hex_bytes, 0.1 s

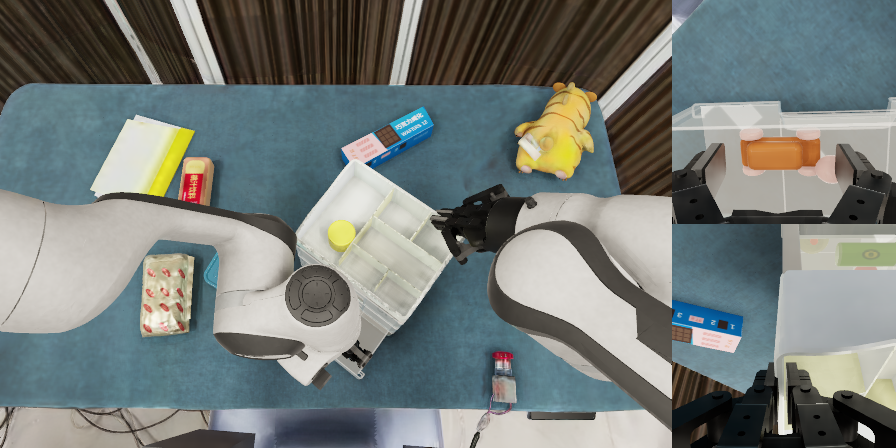R 156 603 232, -50 78 38, -61 0 -79, 5. L -2 796 76, 7 100 -5, -76 9 65, 66. Camera 845, -1 94 35, 100 1 0

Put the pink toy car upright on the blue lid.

800800800800800800FFF7FC7FE820800800800396
